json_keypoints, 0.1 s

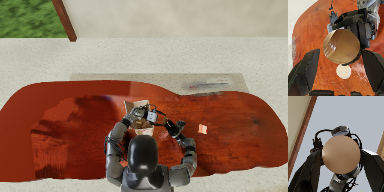R 326 -115 186, 54 64 55, 28 47 -83, 49. L 333 -98 191, -11 -92 -38, -84 29 -45, 56. Camera -127 -7 1117, 57 2 -82, 2 -100 -2
{"right": {"points": [260.4, -191.9, 120.4, 315.8, -131.5, 214.5, 335.2, -99.0, 157.2]}, "left": {"points": [345.9, 12.5, 236.8, 300.6, -86.5, 173.7, 364.5, -108.6, 208.0]}}

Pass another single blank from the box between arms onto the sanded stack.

{"right": {"points": [260.5, -196.3, 118.8, 316.8, -132.4, 208.9, 334.6, -103.9, 155.8]}, "left": {"points": [345.9, 16.5, 238.8, 301.1, -82.7, 176.0, 363.9, -104.4, 209.8]}}
